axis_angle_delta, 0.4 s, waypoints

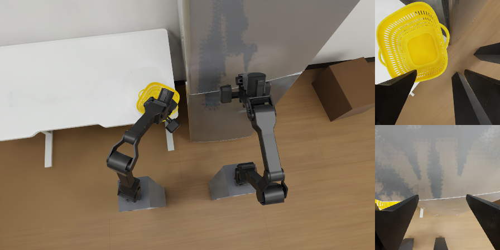R 334 -249 381, 77 1 -64, -1 -100 -2, 86. L 339 76 140, 28 -4 -96, -76 -62 -20, 86. Camera -85 14 1224, 32 -4 -95, -13 -99 0

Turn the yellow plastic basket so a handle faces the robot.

left position: -0.9 -0.8 -1.5; rotation: 0.47 0.42 -0.77 4.0
